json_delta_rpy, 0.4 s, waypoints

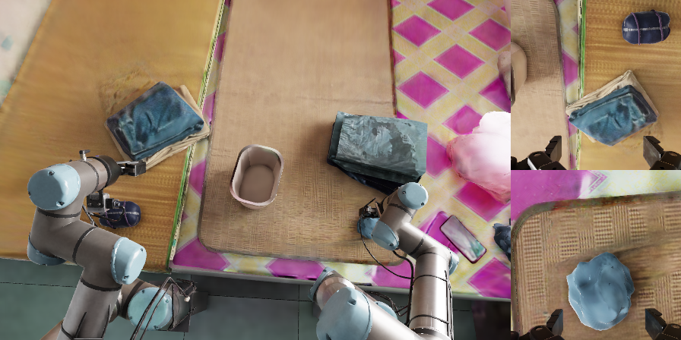R 340 -394 69, 0 0 -100, 8 100 0, 88. L 368 397 432, 49 1 -87, -2 100 0, 88. Camera 70 29 1253, 34 2 -94, 6 -100 0

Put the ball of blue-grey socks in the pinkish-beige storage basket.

{"right": {"position": {"x": -14.9, "y": -0.5, "z": -25.1}, "rotation": {"roll": 0.0, "pitch": 0.0, "yaw": 0.8}}}
